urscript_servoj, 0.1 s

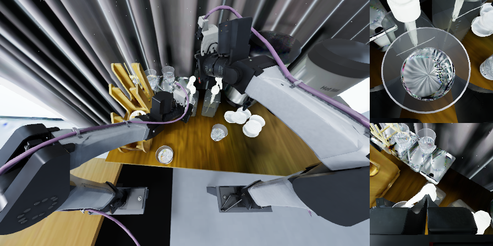R joints 22 97 94 -20 -7 -3, 462 -64 310, 79 46 -39, 50 -86 0, 0. L joints -35 99 56 22 5 2, 397 -20 144, 71 -60 -36, -65 -76 1, 71. Camera 54 -10 586, 51 -1 -86, -1 -100 0
servoj([0.3873, 1.6924, 1.6390, -0.3577, -0.1302, -0.0554]) # right
rq_move(255) # right
servoj([-0.6115, 1.7245, 0.9734, 0.3800, 0.0871, 0.0271]) # left
rq_move(46) # left

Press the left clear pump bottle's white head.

servoj([0.3909, 1.7988, 1.7252, -0.3417, -0.1298, -0.0565]) # right
servoj([-0.5994, 1.7701, 1.0266, 0.3656, 0.0968, 0.0293]) # left
rq_move(101) # left
